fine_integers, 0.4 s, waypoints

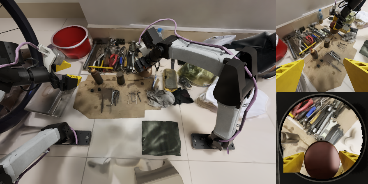R 407 -15 122, 40 34 -85, 65 -76 0, 87. L 248 297 245, 58 -59 -57, -71 -70 0, 94. Camera -33 3 613, 46 2 -89, 3 -100 -1
40687,-1464,12242,-26780,-9906,-7531,8738,24766,29676,24523,23096,-9579,12112,9365

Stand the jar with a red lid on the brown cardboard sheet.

37008,3363,14888,-25079,-10883,-8882,4640,24807,29641,24434,23116,-9568,12096,9400
